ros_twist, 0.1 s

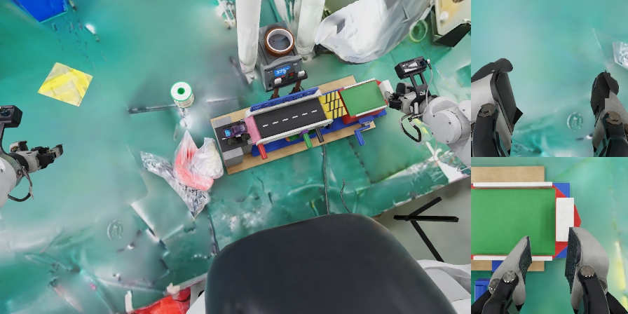R 461 -518 147, 67 6 -74, 7 -100 -1, 32. L 488 421 283, 49 -9 -87, -17 -99 1, 66. Camera 193 25 1044, 21 -5 -98, -25 -97 0

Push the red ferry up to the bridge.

right_twist: {linear: {x: -0.029, y: -0.024, z: -0.019}, angular: {x: 0.00, y: -0.02, z: -0.02}}
right_gripper: {position: 0.032}
left_twist: {linear: {x: 0.000, y: 0.000, z: 0.000}, angular: {x: 0.00, y: 0.00, z: 0.00}}
left_gripper: {position: 0.066}
